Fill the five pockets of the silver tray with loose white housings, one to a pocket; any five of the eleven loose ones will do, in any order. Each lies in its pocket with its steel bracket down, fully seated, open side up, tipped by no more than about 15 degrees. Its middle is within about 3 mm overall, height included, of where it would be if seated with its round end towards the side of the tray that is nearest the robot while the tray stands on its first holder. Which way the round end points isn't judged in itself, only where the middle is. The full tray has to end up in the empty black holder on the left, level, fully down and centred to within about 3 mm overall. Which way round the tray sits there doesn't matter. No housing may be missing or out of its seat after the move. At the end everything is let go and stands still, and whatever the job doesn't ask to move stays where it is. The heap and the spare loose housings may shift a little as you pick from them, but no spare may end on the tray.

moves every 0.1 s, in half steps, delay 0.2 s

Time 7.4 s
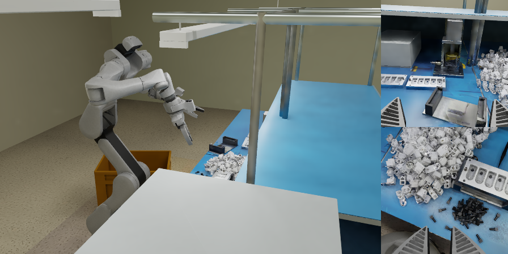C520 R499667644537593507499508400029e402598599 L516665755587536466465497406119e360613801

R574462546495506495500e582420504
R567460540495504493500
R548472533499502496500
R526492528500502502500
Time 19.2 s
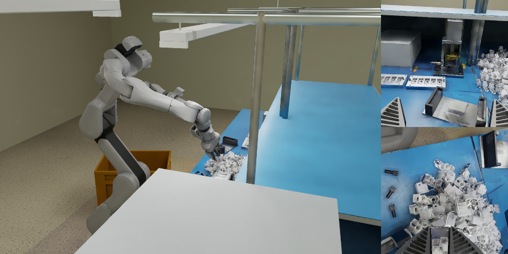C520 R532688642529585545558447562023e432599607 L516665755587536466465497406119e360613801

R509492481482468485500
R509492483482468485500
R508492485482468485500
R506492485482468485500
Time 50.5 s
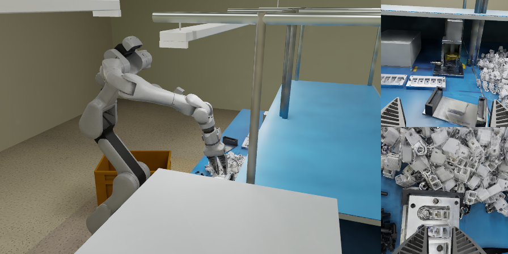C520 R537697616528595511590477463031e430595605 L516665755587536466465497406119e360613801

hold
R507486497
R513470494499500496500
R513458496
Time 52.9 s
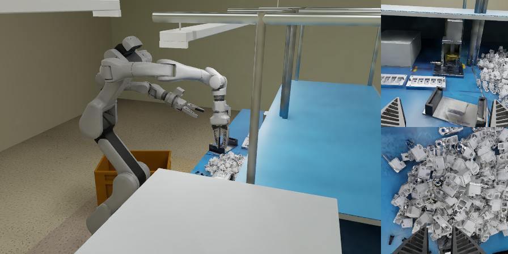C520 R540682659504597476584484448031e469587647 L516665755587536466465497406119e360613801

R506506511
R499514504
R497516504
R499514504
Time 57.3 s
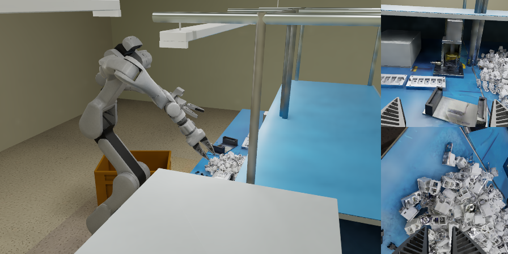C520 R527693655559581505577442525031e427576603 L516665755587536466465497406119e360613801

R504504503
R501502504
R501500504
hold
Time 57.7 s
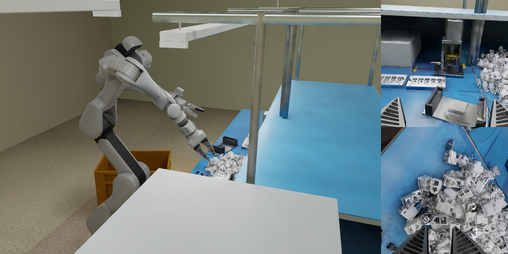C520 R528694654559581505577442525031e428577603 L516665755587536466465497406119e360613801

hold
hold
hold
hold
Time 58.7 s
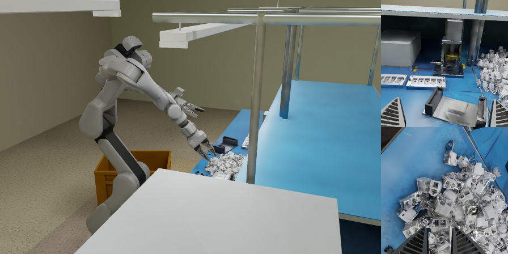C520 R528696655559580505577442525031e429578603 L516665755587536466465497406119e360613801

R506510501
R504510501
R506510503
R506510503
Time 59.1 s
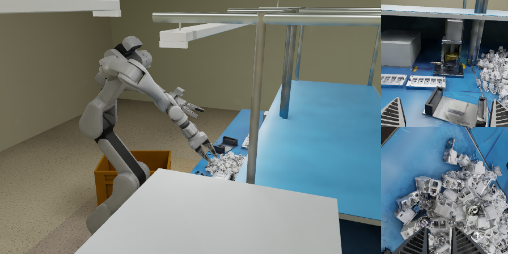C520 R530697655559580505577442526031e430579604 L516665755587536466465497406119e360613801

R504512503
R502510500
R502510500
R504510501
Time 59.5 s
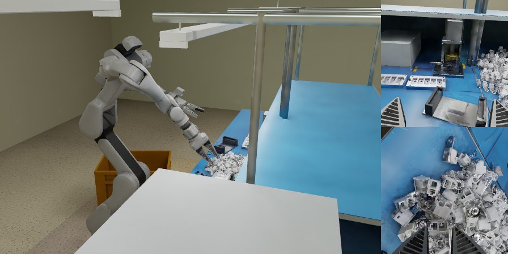C520 R531699655560580505577441526031e431580605 L516665755587536466465497406119e360613801

R504510503
R504510503
R502510502
R500508502
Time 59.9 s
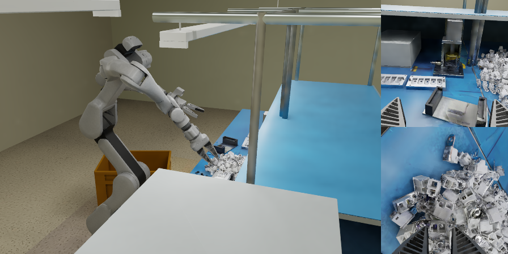C520 R533700655560580505577441526031e432581605 L516665755587536466465497406119e360613801

R498504502
hold
hold
R498502500502500500485
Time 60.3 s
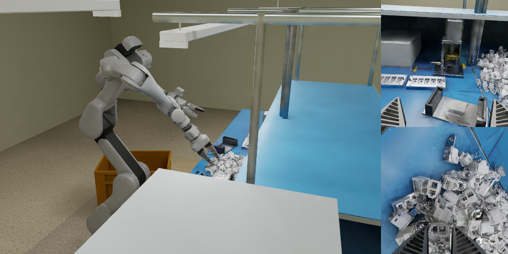C520 R533701655560580505577441526031e433582605 L516665755587536466465497406119e360613801

R500500500502500500485
R499502496500500500493
R499500496500500500494
R501500496500500500494
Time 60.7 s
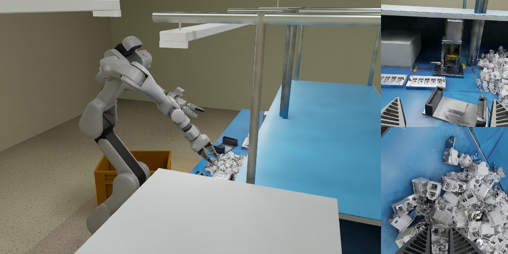C520 R533701656559580506577441525023e432582605 L516665755587536466465497406119e360613801

R507484495498500498504
R515470492
R513460492499500496500
R509460497
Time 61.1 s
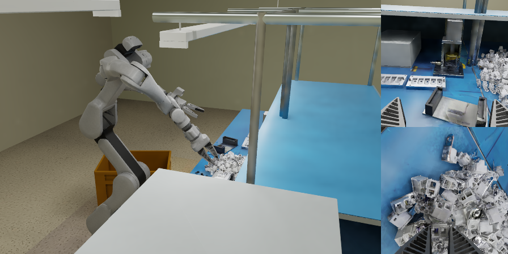C520 R533699655560580505577441525023e432581605 L516665755587536466465497406119e360613801

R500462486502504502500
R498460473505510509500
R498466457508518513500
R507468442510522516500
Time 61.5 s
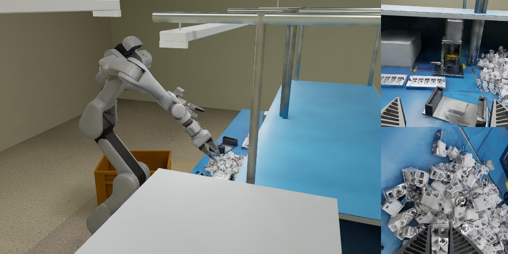C520 R533692651558582504579443522023e429577604 L516665755587536466465497406119e360613801

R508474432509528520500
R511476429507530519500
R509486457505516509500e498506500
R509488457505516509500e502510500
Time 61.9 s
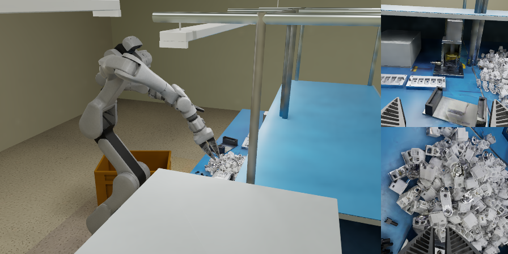C520 R533688638546589499589454503015e428574603 L516665755587536466465497406119e360613801

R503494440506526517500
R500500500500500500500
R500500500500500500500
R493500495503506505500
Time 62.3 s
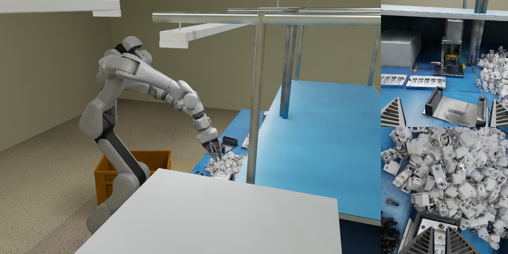C520 R535686631541591497591459493015e429574604 L516665755587536466465497406119e360613801

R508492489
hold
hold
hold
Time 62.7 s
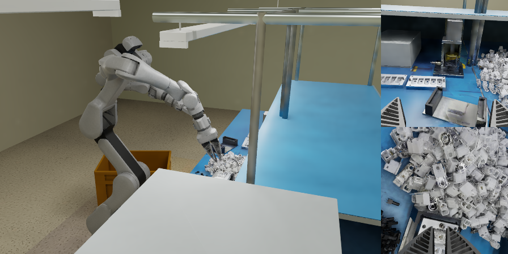C520 R534686631540592497591460492015e429574604 L516665755587536466465497406119e360613801

R499500504502500500515
R497502506502502498515
R495504509503506496509
R493506509505508495500
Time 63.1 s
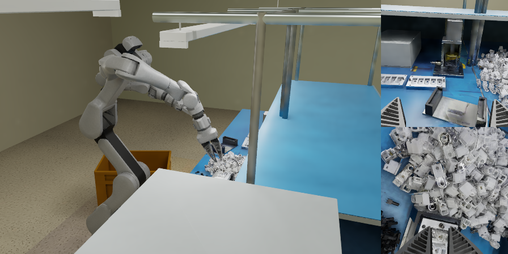C520 R534686631540591497591460491025e428574604 L516665755587536466465497406119e360613801

R489510508507512493500
R487510508509516491500
R482512509514522488500
R482512509517526484500
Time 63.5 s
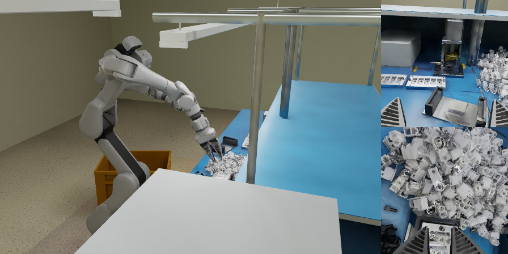C520 R533686632546589497587455481029e424577602 L516665755587536466465497406119e360613801

R478514509519528483500
R476516509521528483500
R477516507522528485500
R479516507522528485500
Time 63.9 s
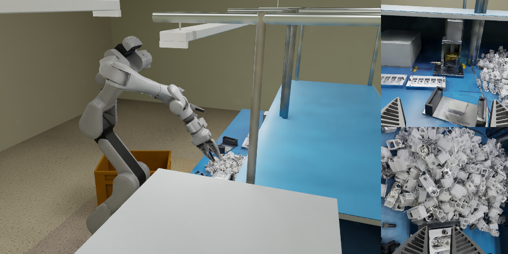C520 R532687634556583499577448462029e417583600 L516665755587536466465497406119e360613801

R480514509525526484500
R480516511527526482500
R482512509527526482500
R482512511527524484500
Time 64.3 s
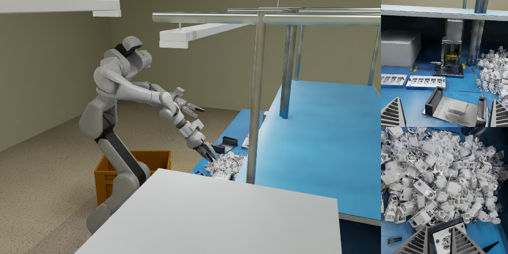C520 R529688635566576500560447440029e407591599 L516665755587536466465497406119e360613801

R484510512529522484500
R484512510529522482500
R482516509531522482500
R480516511531522484500
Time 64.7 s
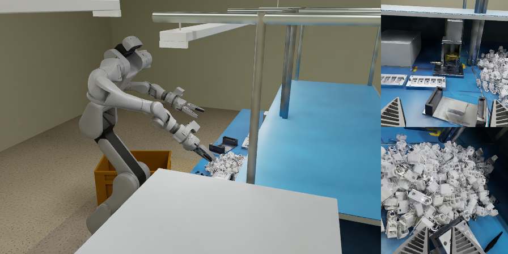C520 R527689637576564501540454420029e395597600 L516665755587536466465497406119e360613801

R483516506531522484500
R483516506531520484500
R483516506533518485500
R483516506533518485500
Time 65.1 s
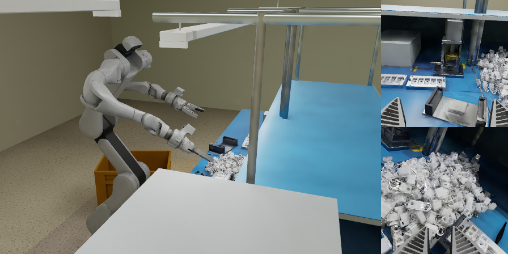C520 R525690638583555502524467409029e388601601 L516665755587536466465497406119e360613801

R485520506533518485500
R484522510533516485500
R495524507520508491500
R503524507509502497500
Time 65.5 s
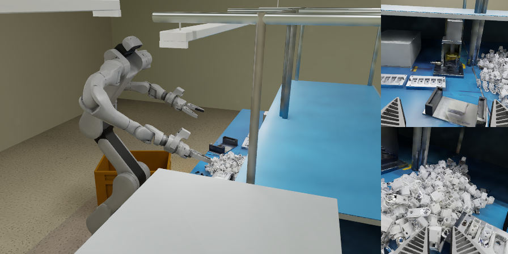C520 R524691639591542503508489401029e386605602 L516665755587536466465497406119e360613801

R511516506
R512508504
R510508501
R508506501502502498500e523498497
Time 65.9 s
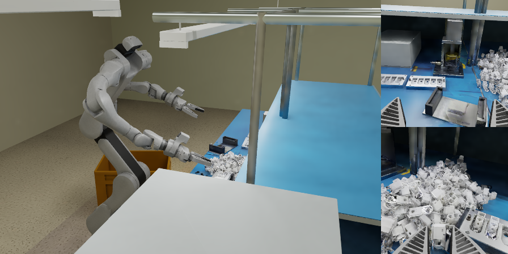C520 R525695640591541504507493401029e390607602 L516665755587536466465497406119e360613801

R508506501e523498497
R520494501
R512498500
R506496499
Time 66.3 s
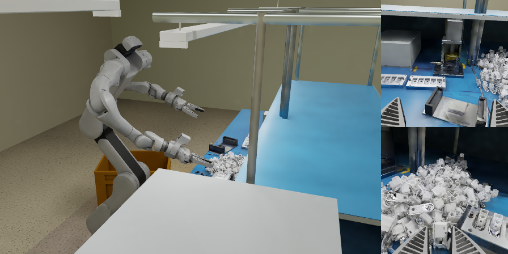C520 R526697641591541503506494400029e392608602 L516665755587536466465497406119e360613801

R503498496
R503498496
R502498498
hold
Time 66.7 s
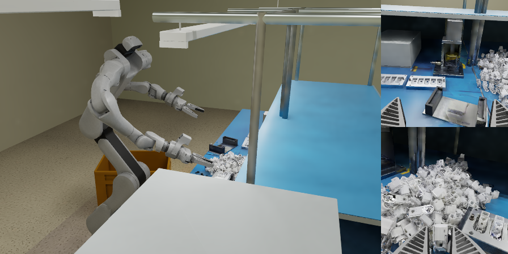C520 R527697641591541503506494400029e394608602 L516665755587536466465497406119e360613801

hold
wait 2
R504502499
R508504499
R510504501
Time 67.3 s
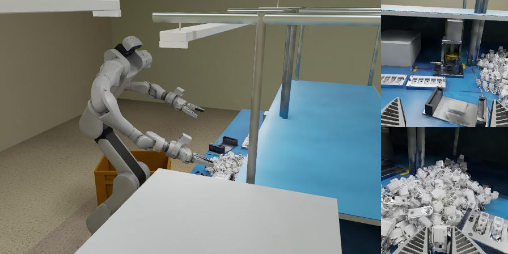C520 R527696641591540503506494400029e394608602 L516665755587536466465497406119e360613801

R508504503
R508504501
R508506501
R508506503
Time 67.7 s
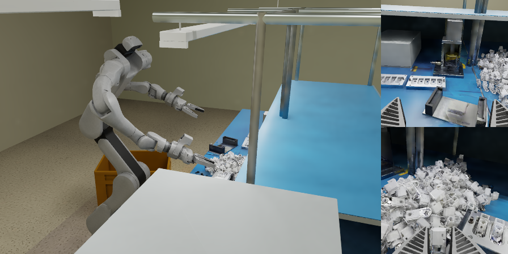C520 R529697640591540503506494400029e396609602 L516665755587536466465497406119e360613801

R508506503
R508506503
R508506503e518496499
R509506505e518496499
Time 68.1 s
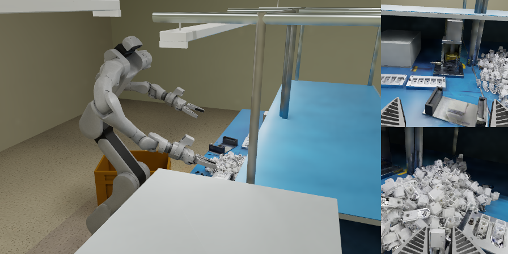C520 R531698640591540503506493400029e397609602 L516665755587536466465497406119e360613801

R514494502
R512496500
R512498498
R512500500
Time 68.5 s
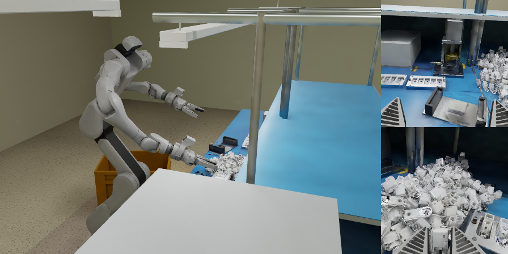C520 R532699640591541503506494400029e400610602 L516665755587536466465497406119e360613801

R510502503
R508504503
R504504503
hold
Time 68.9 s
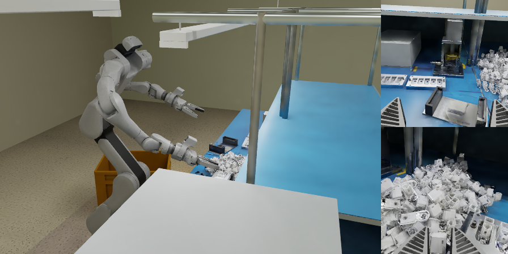C520 R534699640591540503506493400029e402610603 L516665755587536466465497406119e360613801

R500500500
hold
hold
hold
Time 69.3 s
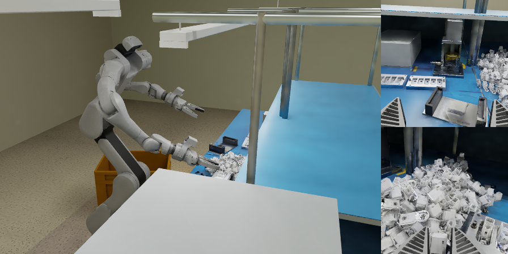C520 R535699640591540503506494400029e402610603 L516665755587536466465497406119e360613801

hold
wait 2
R502500500500500500485
R502500500500500500485
R500500500500500500492
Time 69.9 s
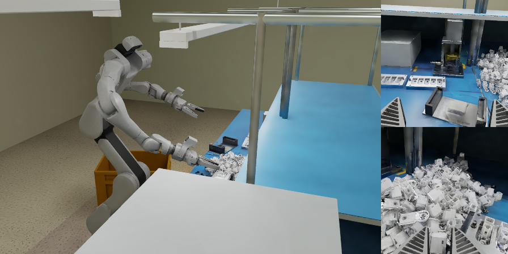C520 R535700640591540503506494400023e402610603 L516665755587536466465497406119e360613801

R500500500500500500493
R500500500500500500493
R506484499498500498490
R512468498499500496490
R510458501
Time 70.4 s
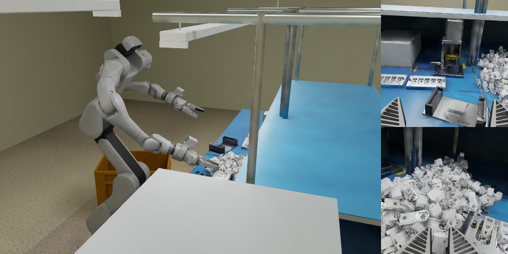C520 R535699640591540503506494400022e401610602 L516665755587536466465497406119e360613801

R503456507
R489456517502502500490
R478458525507504505490
R468468536516508515490
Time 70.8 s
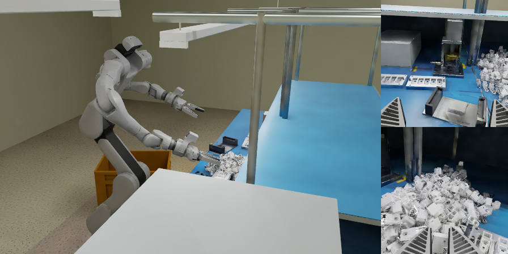C520 R536692641592539503506494400022e400607602 L516665755587536466465497406119e360613801

R464480539523512520490
R467490546525514522490
R469498544525516524490
R475496545525516524490
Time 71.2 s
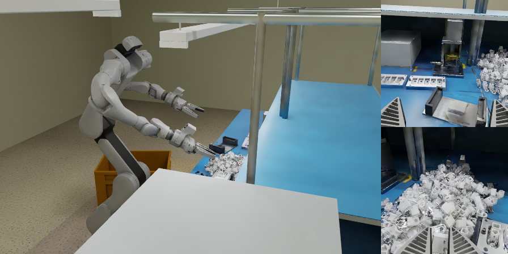C520 R529688648587549502499507400022e396603601 L516665755587536466465497406119e360613801

R479498545525516522490
R483502544523518522490
R484506542523520522490
R487506543523520522490
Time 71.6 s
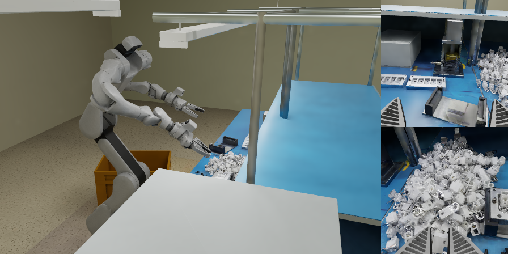C520 R524689656577564502483523404022e400601600 L516665755587536466465497406119e360613801

R490508541521520521490
R494508540521522521490
R496510538519522523490
R497516536517524523490
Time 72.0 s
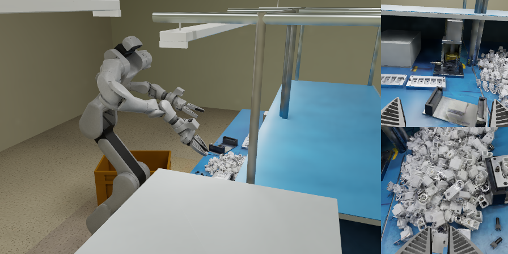C520 R521691665564577502462535414022e412601601 L516665755587536466465497406119e360613801

R499520534517524523490
R497526534516526525490e575488524
R499528532516526525490e579486528
R515518533513526522490
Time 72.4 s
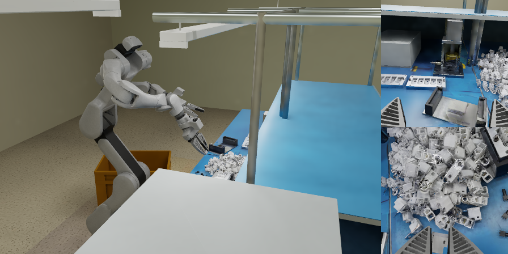C520 R519696672549587503441536428022e425602605 L516665755587536466465497406119e360613801

R520522531511528522490
R512536528509524520490
R509540524506516517490e547510535
R505536519504512513490e538506530
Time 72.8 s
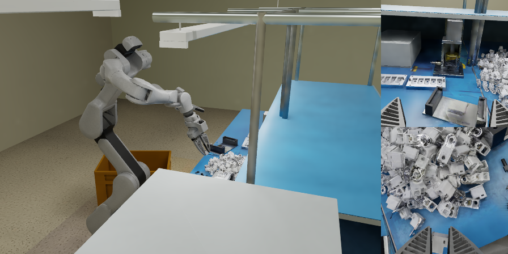C520 R523698677538592503426533442022e437601611 L516665755587536466465497406119e360613801

R512518512503510507490
R507516505501506504490
R500522502
R496522501
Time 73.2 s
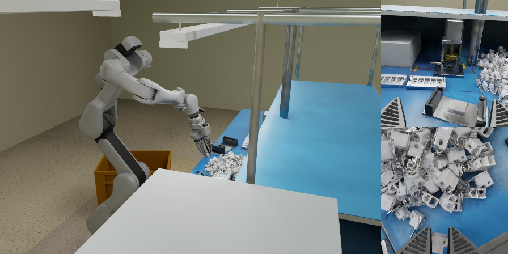C520 R525703680531595503419528449022e444603616 L516665755587536466465497406119e360613801

R494520501
R494520499
R496520499
R496518499
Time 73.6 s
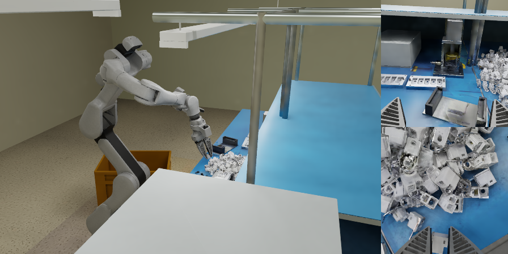C520 R525706681531595503418528449022e445604617 L516665755587536466465497406119e360613801

R496516499
R498512500
R498508500
R496506497
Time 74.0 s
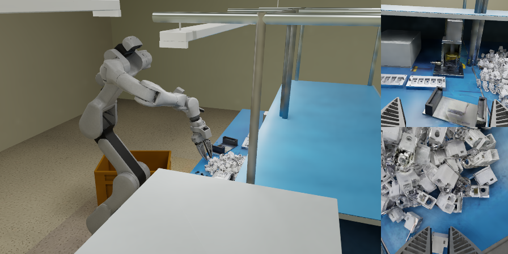C520 R525708681531595503418528450022e445605617 L516665755587536466465497406119e360613801

R496506497
R496506497
R498504500
hold
